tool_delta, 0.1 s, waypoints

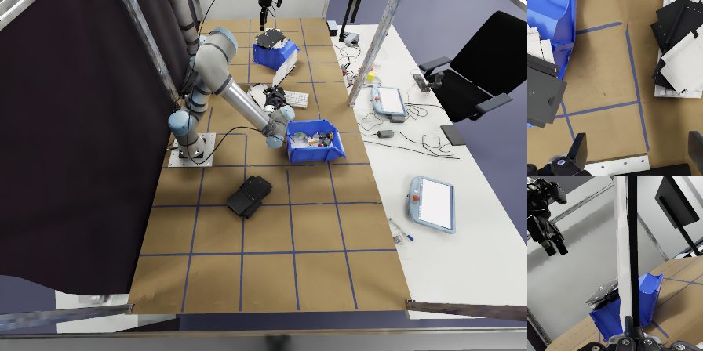R 57 801 1044, 17 -8 98, 84 54 -10, 1. L -8 649 1391, -9 100 3, -16 2 -99, 87. Camera 1018, -1 87 49, 100 1 0

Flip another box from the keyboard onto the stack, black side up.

R576502448510500439499
